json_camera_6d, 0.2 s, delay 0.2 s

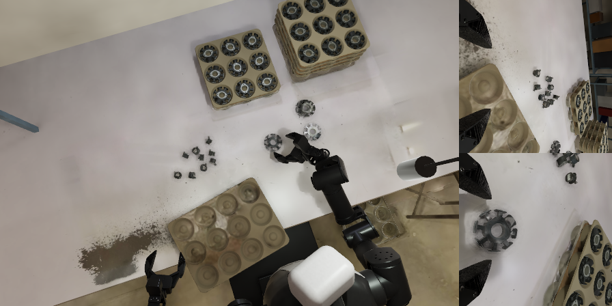R 230 -43 1440, -57 -28 77, 59 -79 15, 92. L -242 386 1231, 6 -69 72, 100 7 -2, 92. Camera 1464, 0 -19 -98
{"right": {"position": [0.230, -0.043, 1.440], "rotation": [-0.570, -0.539, -0.621, 0.589, -0.794, 0.149], "gripper": 0.092}, "left": {"position": [-0.242, 0.386, 1.231], "rotation": [0.033, -0.718, -0.695, 0.998, 0.067, -0.022], "gripper": 0.092}}

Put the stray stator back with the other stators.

{"right": {"position": [0.224, -0.046, 1.461], "rotation": [-0.569, -0.541, -0.619, 0.590, -0.793, 0.152], "gripper": 0.092}, "left": {"position": [-0.242, 0.386, 1.231], "rotation": [0.033, -0.718, -0.695, 0.998, 0.067, -0.022], "gripper": 0.092}}
